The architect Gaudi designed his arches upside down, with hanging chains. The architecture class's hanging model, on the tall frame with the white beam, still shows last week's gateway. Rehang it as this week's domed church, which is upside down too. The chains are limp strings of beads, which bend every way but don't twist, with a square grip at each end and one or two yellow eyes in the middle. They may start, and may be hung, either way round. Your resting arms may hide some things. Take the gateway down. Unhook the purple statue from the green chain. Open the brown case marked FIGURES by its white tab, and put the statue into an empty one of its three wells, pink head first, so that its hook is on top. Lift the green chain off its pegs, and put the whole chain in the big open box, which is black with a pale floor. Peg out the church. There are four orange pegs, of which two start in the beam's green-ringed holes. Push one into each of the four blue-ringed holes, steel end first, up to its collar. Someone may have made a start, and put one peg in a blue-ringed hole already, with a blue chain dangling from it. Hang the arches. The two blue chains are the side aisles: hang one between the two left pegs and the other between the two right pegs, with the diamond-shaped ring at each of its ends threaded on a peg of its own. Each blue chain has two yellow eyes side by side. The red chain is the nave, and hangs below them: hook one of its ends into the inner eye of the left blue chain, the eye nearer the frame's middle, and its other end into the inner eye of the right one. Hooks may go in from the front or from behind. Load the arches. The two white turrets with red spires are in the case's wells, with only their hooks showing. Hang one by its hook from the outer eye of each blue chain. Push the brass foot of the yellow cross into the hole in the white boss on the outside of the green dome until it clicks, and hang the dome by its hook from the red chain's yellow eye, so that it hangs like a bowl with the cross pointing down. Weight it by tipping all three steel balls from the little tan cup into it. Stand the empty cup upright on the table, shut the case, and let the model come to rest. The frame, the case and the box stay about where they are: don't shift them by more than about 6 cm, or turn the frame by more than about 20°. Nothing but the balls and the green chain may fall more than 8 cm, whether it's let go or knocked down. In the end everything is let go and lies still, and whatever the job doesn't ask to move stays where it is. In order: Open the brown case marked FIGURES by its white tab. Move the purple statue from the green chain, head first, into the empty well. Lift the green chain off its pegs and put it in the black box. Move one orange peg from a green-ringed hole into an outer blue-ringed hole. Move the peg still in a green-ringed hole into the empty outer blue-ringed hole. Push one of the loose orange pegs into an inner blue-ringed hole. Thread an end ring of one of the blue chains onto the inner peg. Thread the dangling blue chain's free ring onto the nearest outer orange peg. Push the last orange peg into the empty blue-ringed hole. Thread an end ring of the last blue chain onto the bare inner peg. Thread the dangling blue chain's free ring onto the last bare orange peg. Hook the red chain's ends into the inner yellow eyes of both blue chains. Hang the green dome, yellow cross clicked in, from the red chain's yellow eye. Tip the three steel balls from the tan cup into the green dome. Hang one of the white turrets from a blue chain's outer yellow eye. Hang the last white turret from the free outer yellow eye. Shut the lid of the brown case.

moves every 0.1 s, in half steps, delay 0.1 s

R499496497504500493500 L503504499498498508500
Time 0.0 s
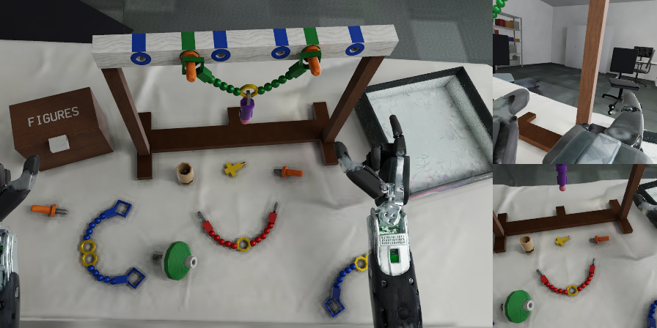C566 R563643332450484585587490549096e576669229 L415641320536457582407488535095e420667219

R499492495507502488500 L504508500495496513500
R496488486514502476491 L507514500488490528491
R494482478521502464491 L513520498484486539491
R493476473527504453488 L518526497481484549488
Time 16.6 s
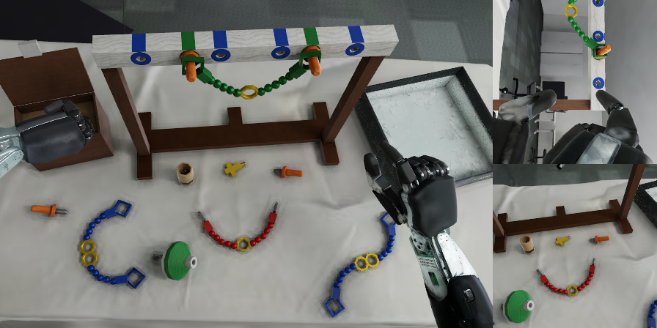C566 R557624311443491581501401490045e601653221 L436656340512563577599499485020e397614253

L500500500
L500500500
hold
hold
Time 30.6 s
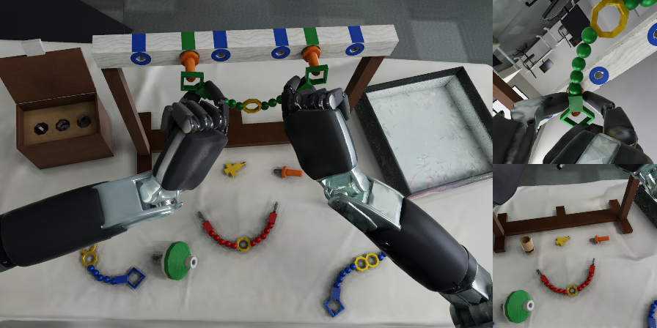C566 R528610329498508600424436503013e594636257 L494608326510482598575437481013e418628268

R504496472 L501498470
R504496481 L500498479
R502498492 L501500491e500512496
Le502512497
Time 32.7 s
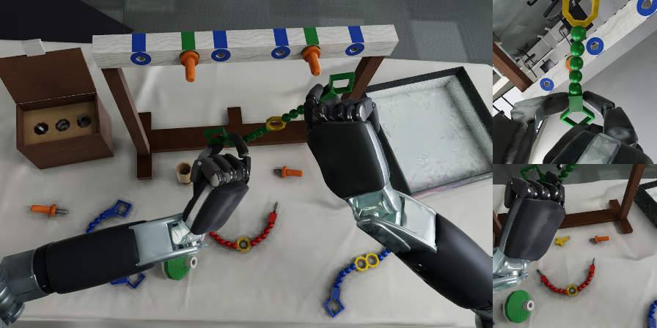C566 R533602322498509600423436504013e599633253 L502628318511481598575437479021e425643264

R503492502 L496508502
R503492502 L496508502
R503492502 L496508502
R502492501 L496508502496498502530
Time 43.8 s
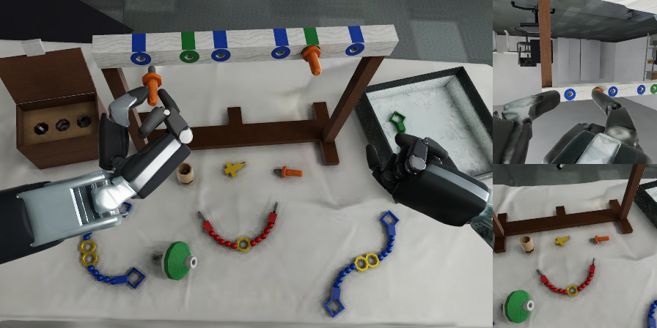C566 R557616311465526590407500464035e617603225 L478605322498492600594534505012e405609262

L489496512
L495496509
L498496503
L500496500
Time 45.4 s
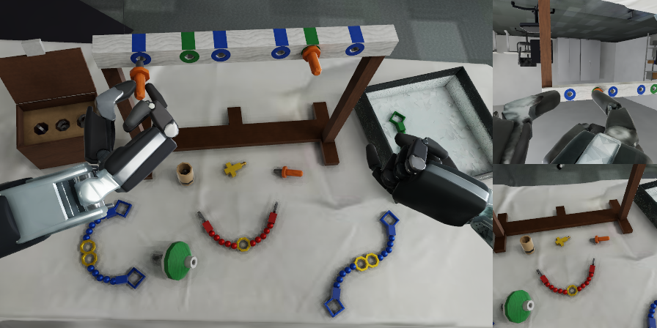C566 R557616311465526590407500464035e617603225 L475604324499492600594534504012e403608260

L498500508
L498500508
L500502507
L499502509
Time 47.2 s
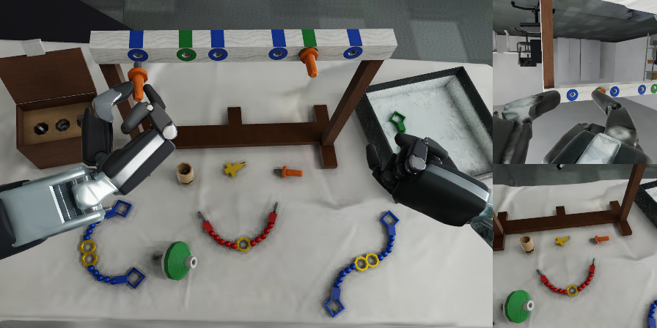C566 R557616311465526590407500464035e617603225 L474603323498492600594534504011e402608260

hold
hold
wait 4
L498502503500502500494
L497504505501504498494
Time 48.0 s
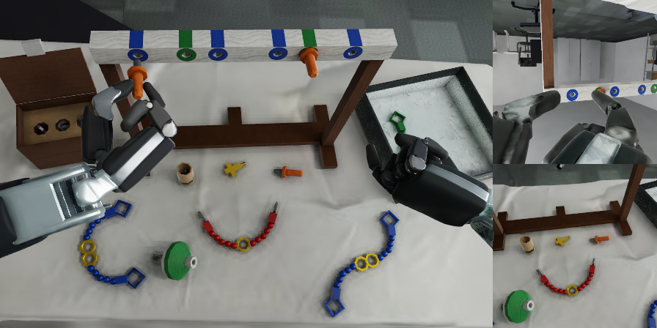C566 R557616311465526590407500464035e617603225 L474603324499492600594533504011e402608260

L493506508501504498494
L491508508
L491506508500502500494
L494504506
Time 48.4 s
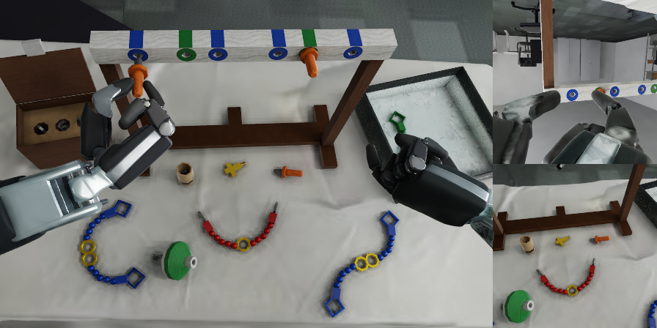C566 R557616311465526590407500464035e617603225 L474604325503491600595532500011e402608259

L496502507
L496502507
L498502508
L499502509
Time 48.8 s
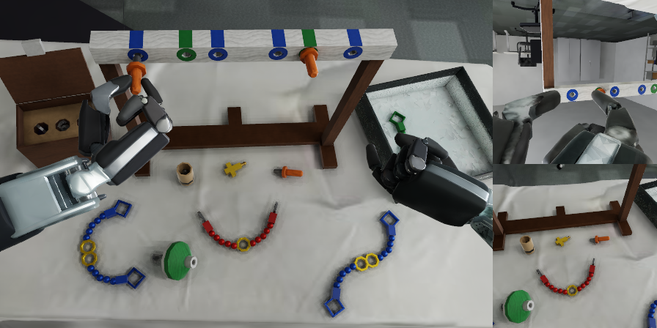C566 R557616311465526590407500464035e617603225 L473605326502491600595532501011e402608259

L499502509
L499502506
L499502506
L498502508
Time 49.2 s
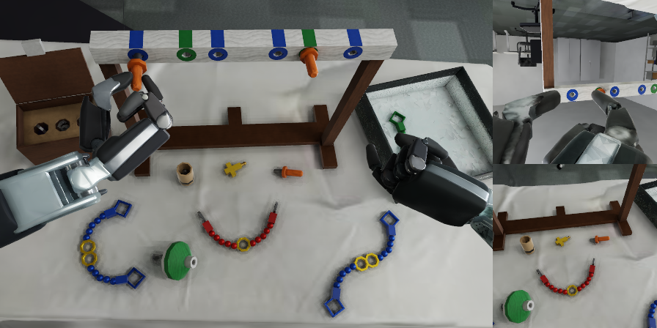C566 R557616311465526590407500464035e617603225 L473605328503491600595532500011e402608259

L497502510
L498502508
L498502508
L497502510
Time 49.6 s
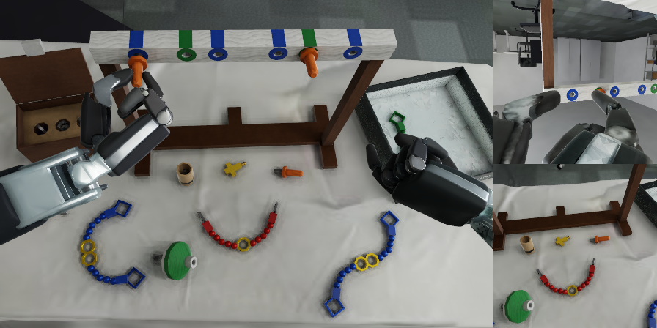C566 R557616311465526590407500464035e617603225 L473605329503491600595532500011e403608260

L497502510
L500500500
L500500500
hold
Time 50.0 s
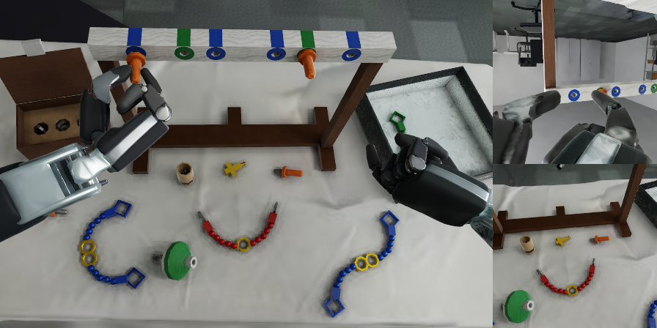C566 R557616311465526590407500464035e617603225 L472605331502491600595533501011e403608260

hold
L500500500499502506494
L500500500500502512494
L501502503501502514494
L500502504500502516494
L498502503500498488494
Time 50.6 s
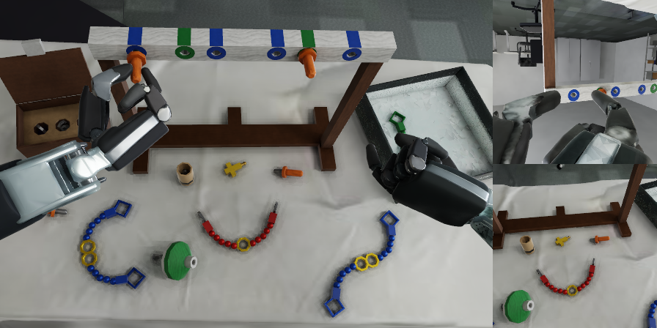C566 R557616311465526590407500464035e617603225 L473605331504491599592540500011e403607260

L498502503500494461494
L500504504498496480494
L501506503498502508494
L501506503499504518494
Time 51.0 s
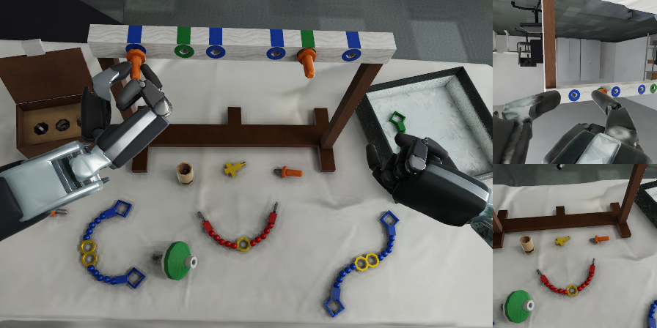C566 R557616311465526590407500464035e617603225 L472605332501490599596528502011e403609260

L498508503498502520494
L498508503497498501494
L498508503498496480494
L501508503497498485494
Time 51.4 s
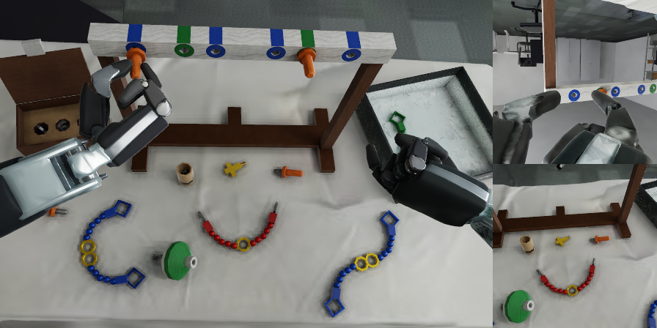C566 R557616311465526590407500464035e617603225 L472605332502489599595532502011e403608260

L501508503497500501494
L501508503496502507494
L500508500497502510494
L500510500497500505494
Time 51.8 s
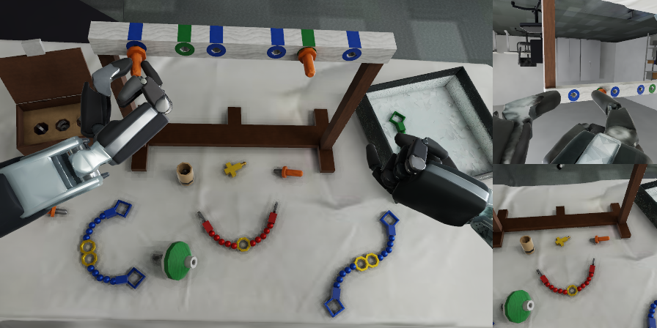C566 R557616311465526590407500464035e617603225 L473604333502490599595531501011e404609261

L500510500
L500510500
L500510500
L500508500
L500508500
L500510500
L500510500
L497508498497502501494
L493506496497504501494
L491504495497504501494
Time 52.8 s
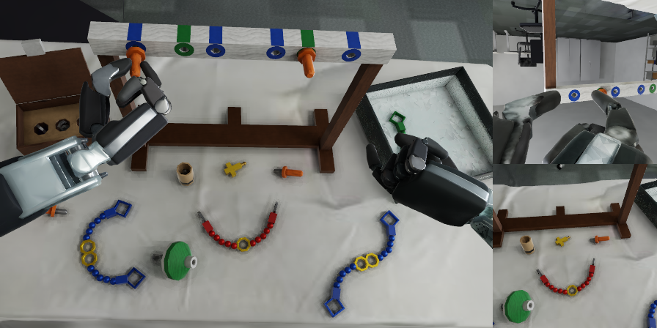C566 R557616311465526590407500464035e617603225 L472605333503490599595532500011e403608260

L491500495497504498494
L495500497
L497502498
hold
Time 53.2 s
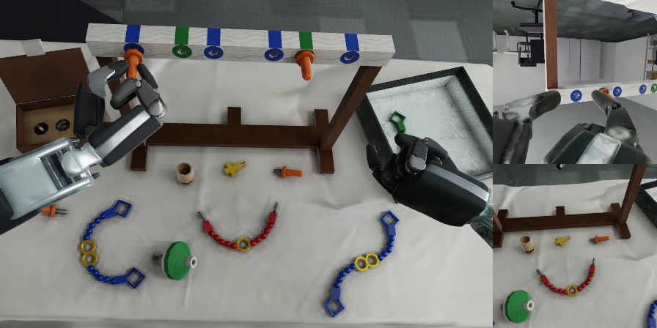C566 R557616311465526590407500464034e617603225 L471605332506491599595531497011e402608259

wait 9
L497500501500500504494
L498502503501502510494
L499502509501502514494
L498502511500502516494
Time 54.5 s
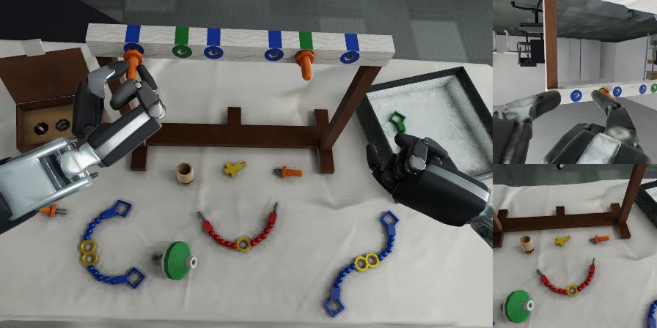C566 R557616311465526590407500464034e617603225 L471605332507491599594535496011e402607259

L501502505499502518494
L502502501499502518494
L502502501499502513494
L503502499499502509494
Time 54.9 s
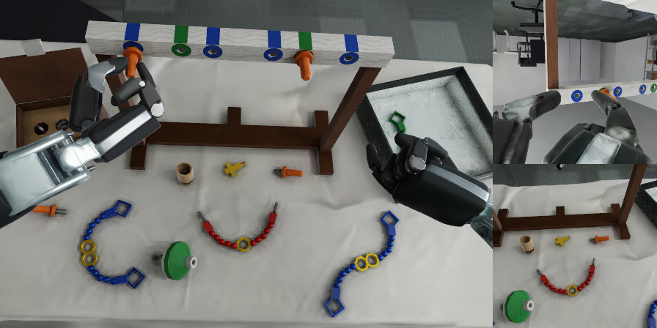C566 R557616311465526590407500464034e617603225 L471605333509492599589546495011e402605259

hold
L501502498
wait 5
L502500501
L501502505
L501502505
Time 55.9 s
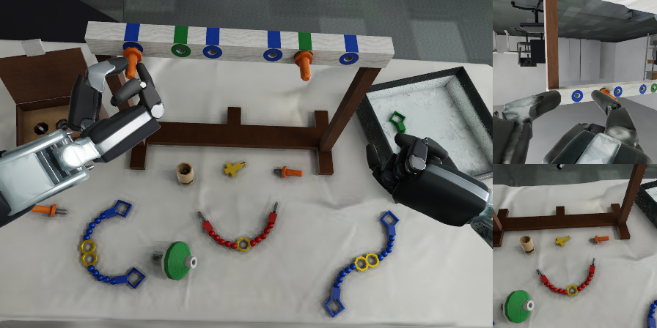C566 R557616311465526590407500464034e617603225 L471605333510493599587548495011e402604259

L500500500
L500500500
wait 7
L500500500500500496495
L500500500500500493495
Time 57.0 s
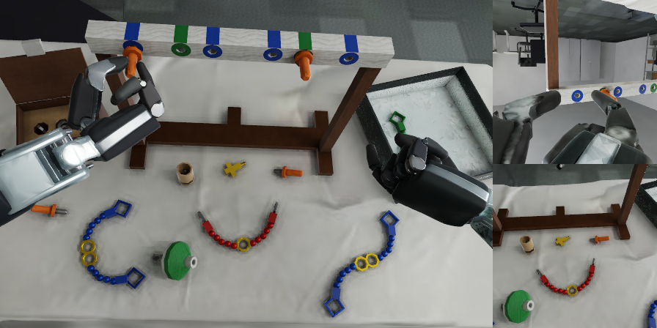C566 R557616311465526590407500464034e617603225 L471605333510492599587548495011e402604259

L498500499500500493495
L498500499500502493495
L500500500500502493495
L500500500500500493495
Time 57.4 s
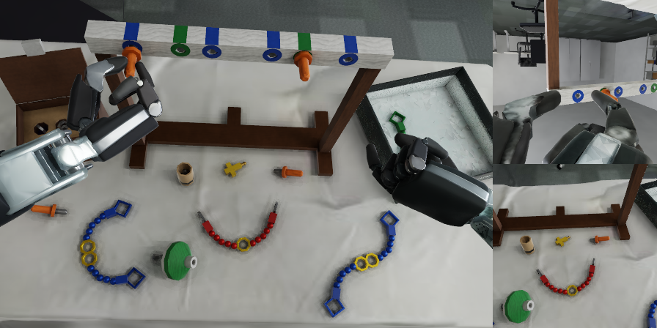C566 R557616311465526590407500464034e617603225 L471605333510492599589544494011e402605259

L498500499500500493495
hold
L498500499499500495495
hold
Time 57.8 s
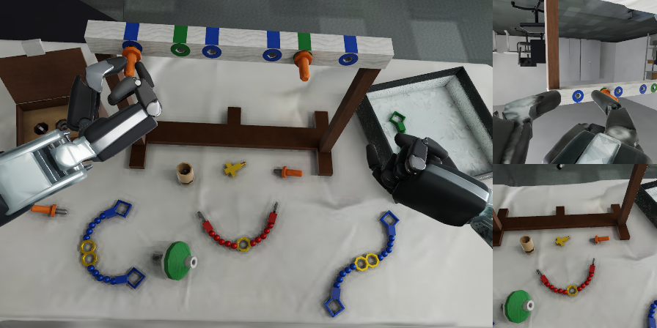C566 R557616311465526590407500464034e617603225 L471605333510492599591541494011e402605258

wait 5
L500500500
L500498504
L500498507
L501500510
L500500507
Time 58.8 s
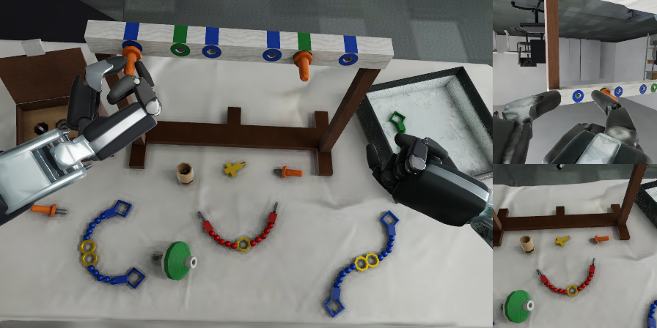C566 R557616311465526590407500464034e617603225 L470605333510492599592539494011e402606258

L502500501
hold
hold
L503498499
hold
hold
hold
hold
L503500502
hold
hold
hold
hold
L500500500
hold
L498500499
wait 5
L500500500500500504495
L500500500500502507495
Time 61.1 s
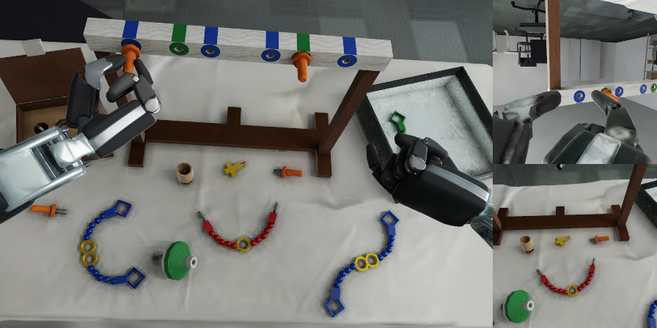C566 R557616311465526590407500464034e617603225 L470605334510493599591540494011e402605259

L498500499500504512495
L498500499501504514495
L499500502501504514495
L499500502502504513495
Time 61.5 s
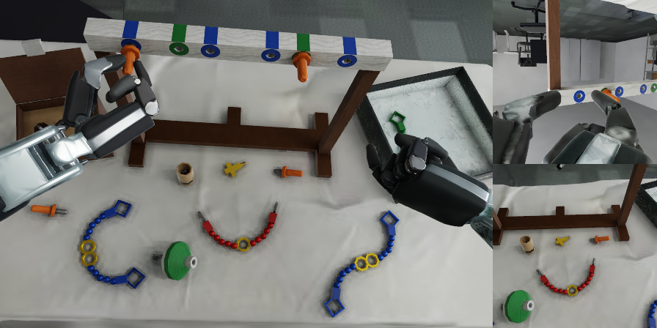C566 R557616311465526590407500464034e617603225 L470605334513493599588548491011e401604258

L497500501502504513495
L497502501499504513495
L497502501500502512495
L497500501501500510495
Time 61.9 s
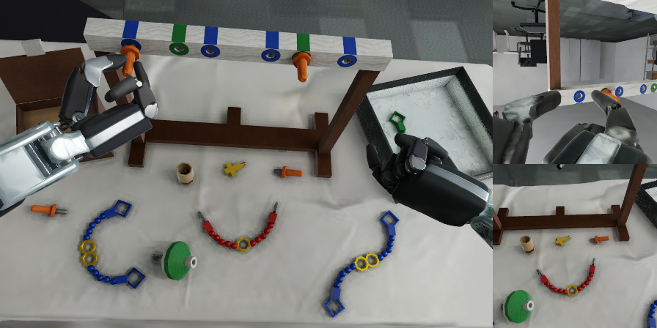C566 R557616311465526590407500464034e617603225 L470605334517494598583555489011e401602258

hold
hold
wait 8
R492498502498500508500
R485498505496502514500
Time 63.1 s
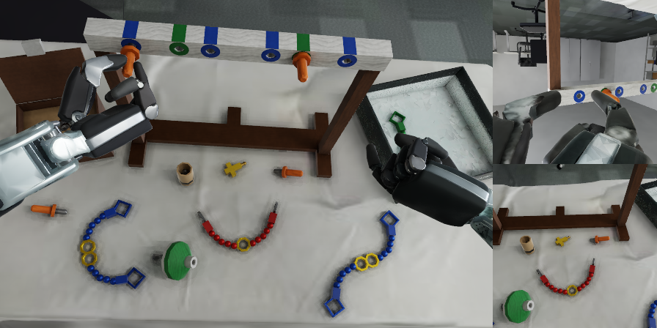C566 R557616311465526590407499464034e617604226 L470605334518494598581558489010e401601258

R471494511494504527500
R457490514492506537500
R440488520490508550505
R429486523489508558505
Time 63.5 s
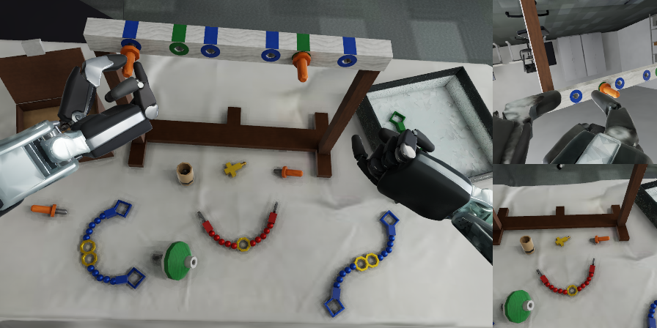C566 R550615314464523590408476469034e616613231 L470605334518494598581558489010e401601258

R424486523488508560505
R424488523487508562505
R422488522487506562506
R422488522486508561506
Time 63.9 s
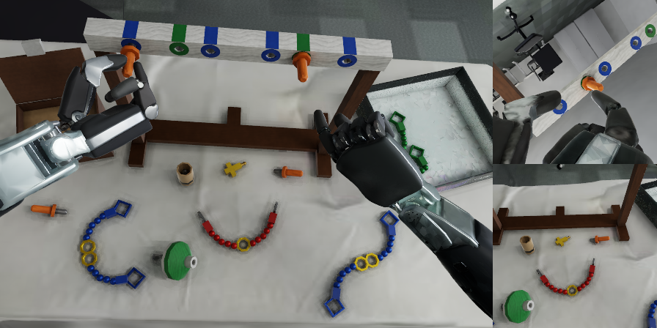C566 R535612319462513592426436479035e607630243 L470605334518494598581558489010e401601258

R424488523486508561508
R422488522487506562507
R423488525486508564508
R421488524486508561507
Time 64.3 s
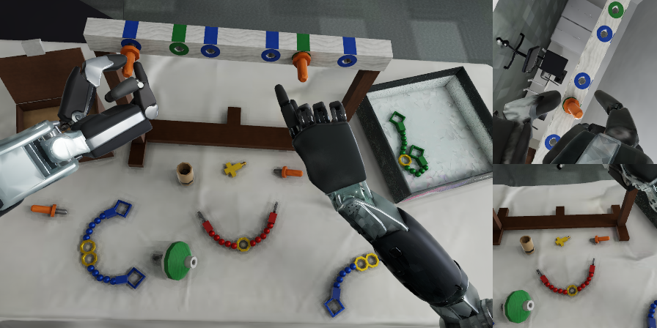C566 R520609325464505593463408491040e589645254 L470605334518494598581558489010e401601258

R428490528487508555507
R436490535490506550506
R454492547496504528505
R467498557499500506500
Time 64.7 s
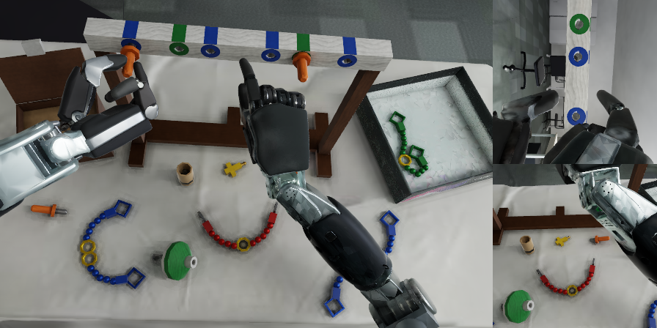C566 R505608333469500595500400500045e568651261 L470605334518494598581558489010e401601258

R481498553
R485498542
R491498527
R494498518
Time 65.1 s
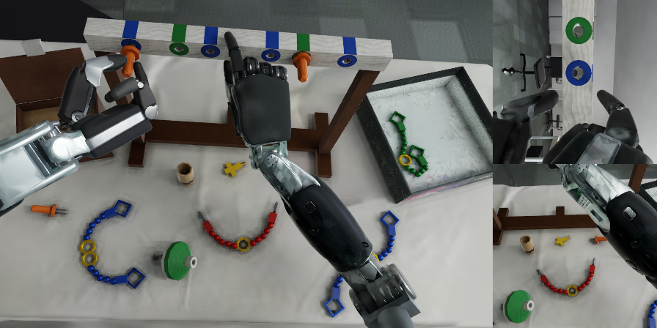C566 R501607342469500595500400500045e561649265 L470605334518495598581558489010e401601258

R497498510500500500491
R498498503500500500491
hold
hold
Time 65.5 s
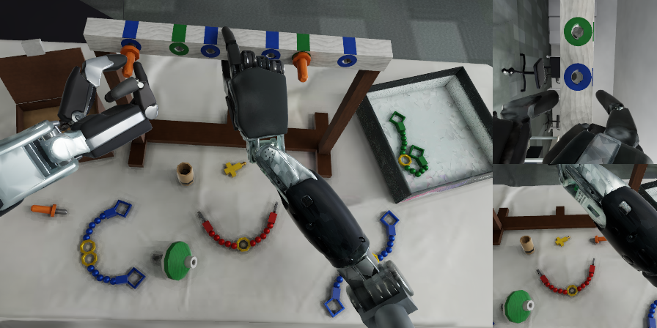C566 R501607343469500595500400500043e560648266 L470605334518495598581558489010e401601258

hold
hold
R502500501499500502487
R500500500499500502487
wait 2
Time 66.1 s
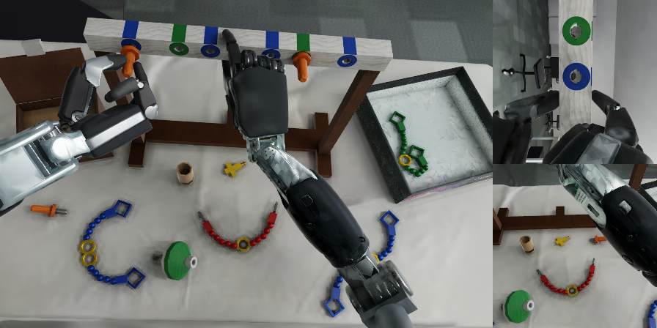C566 R501607343469500595500400500032e560648266 L470605334518495598581558489010e401601258

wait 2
R500500500500500500487
R500500500500500500487
R500500500500500500488
R500500500500500500488
